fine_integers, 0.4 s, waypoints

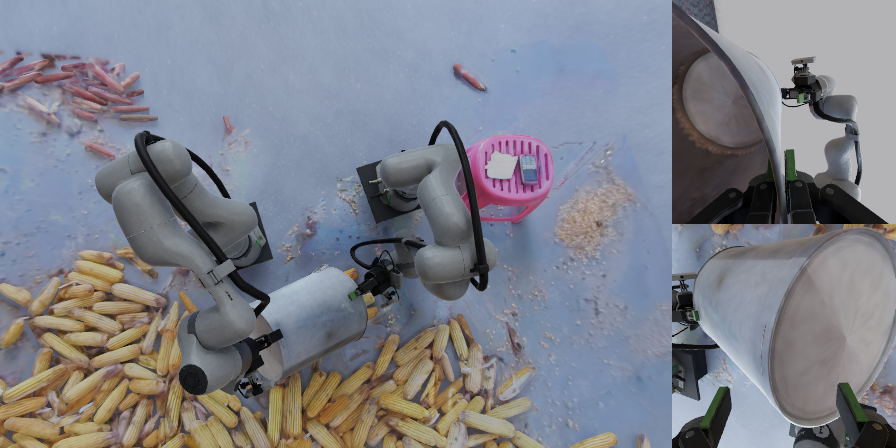R 346 -279 453, -5 33 -94, 12 -93 -34, 86. L 310 -1 252, 23 -79 57, -8 57 82, 5. Camera 307 -56 1672, -18 6 -98, 32 95 0
34618,-27931,45262,-27933,-1804,407,8560,30973,-66,25187,9466,1780,1812,492

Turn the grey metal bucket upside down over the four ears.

34433,-27669,45288,-27874,-1615,354,8552,30855,-145,24630,9562,1751,1768,0
